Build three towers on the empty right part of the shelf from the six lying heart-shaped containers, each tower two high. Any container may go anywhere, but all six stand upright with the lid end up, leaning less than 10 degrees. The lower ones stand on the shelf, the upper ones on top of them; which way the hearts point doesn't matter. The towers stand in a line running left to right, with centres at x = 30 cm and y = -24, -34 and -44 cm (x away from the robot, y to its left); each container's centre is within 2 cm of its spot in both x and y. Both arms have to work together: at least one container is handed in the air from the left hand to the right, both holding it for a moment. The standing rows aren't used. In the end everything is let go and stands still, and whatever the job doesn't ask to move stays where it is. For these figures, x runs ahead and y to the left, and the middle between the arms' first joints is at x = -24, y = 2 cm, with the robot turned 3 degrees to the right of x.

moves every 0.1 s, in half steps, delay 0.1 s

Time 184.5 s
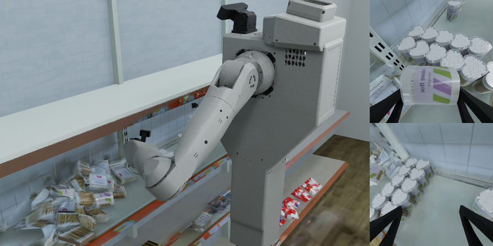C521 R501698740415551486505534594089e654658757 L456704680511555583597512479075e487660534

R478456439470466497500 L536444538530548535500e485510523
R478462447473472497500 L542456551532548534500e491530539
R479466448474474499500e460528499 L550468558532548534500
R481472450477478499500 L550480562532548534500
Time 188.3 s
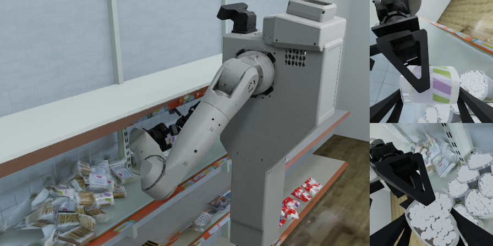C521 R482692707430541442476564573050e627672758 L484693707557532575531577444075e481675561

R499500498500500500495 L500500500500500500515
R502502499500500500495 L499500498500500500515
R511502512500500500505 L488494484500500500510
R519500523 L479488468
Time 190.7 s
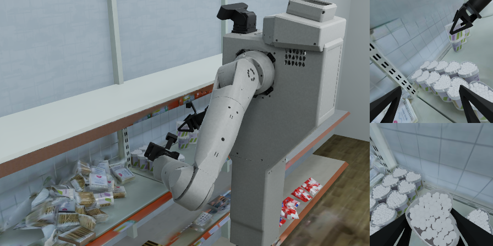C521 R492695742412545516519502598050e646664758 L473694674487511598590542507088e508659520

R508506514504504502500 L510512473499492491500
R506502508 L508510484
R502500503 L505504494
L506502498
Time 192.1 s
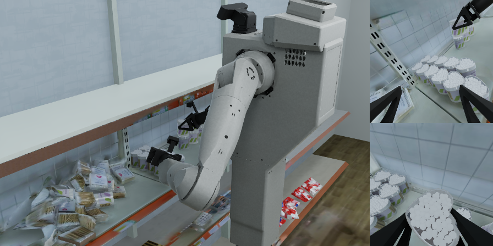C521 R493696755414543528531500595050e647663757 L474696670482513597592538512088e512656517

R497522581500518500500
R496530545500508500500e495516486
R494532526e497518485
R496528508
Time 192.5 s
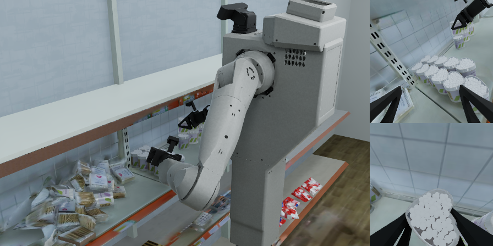C521 R493700771418542538542498591050e646664757 L474696670482513597592538512088e512656517

R500532497
R499518496
R498504497
hold
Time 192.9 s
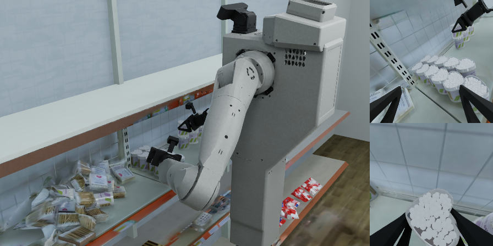C521 R493704771418542538541499591050e646666756 L474696670482513597592538512088e512656517

hold
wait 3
R500500497497498500540
R500498497498498501540
R514488495500500500528
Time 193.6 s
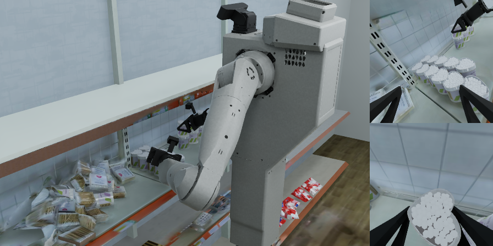C521 R493704771417542537541500591071e646666756 L474696670482513597592538512088e512656517

R527480490502500499508
R561462475502504499500
R584456473503508500500
R564474476
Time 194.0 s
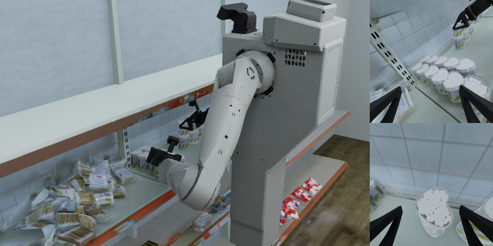C521 R499697768418541539543500590088e651662756 L474696670482513597592538512088e512656517

R568494475505522504500
R586490479511544512500e549528435
R590494457507544517500e555548405
R594512456506544515500e556562383
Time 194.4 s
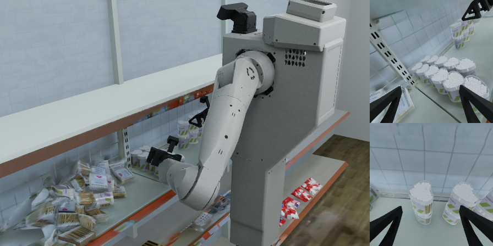C521 R512692766423533555557497582088e660659752 L474696670482513597592538512088e512656517

R588514465505542514500e552560378
R582514470504538512500e546554377
R564514473501526509500e541540393
R547516476498514504500e535524415
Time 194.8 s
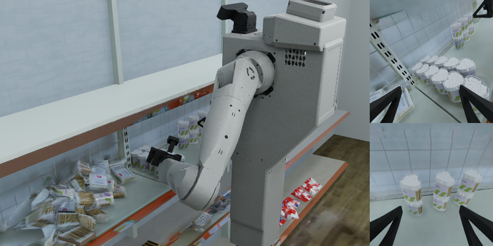C521 R524692762434525570572498569088e667667737 L474696670482513597592538512088e512656517

R525512487
R507506492
R500496503
R498496504
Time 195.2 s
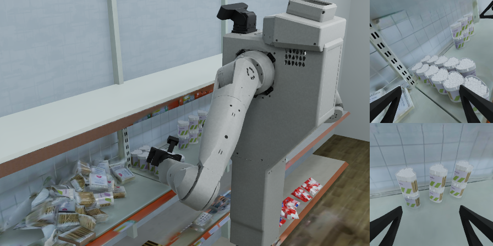C521 R530695759438525574577500564088e671670726 L474696670482513597592538512088e512656517

hold
hold
hold
hold
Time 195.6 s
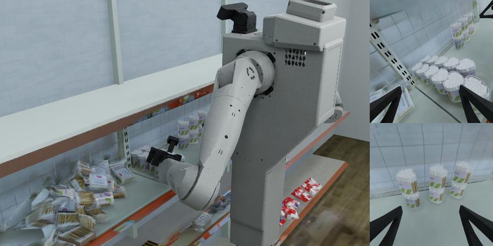C521 R530695759438525574577500564088e671670726 L474696670482513597592538512088e512656517

hold
hold
hold
hold
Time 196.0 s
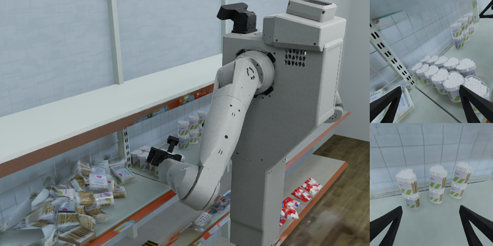C521 R530695759438525574577500564088e671670726 L474696670482513597592538512088e512656517

hold
hold
hold
hold
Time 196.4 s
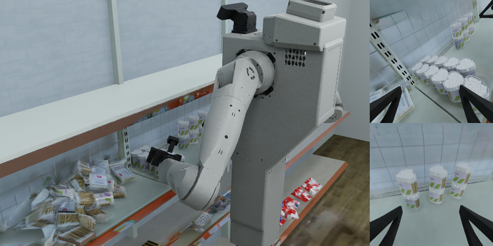C521 R530695759438525574577500564088e671670726 L474696670482513597592538512088e512656517

done
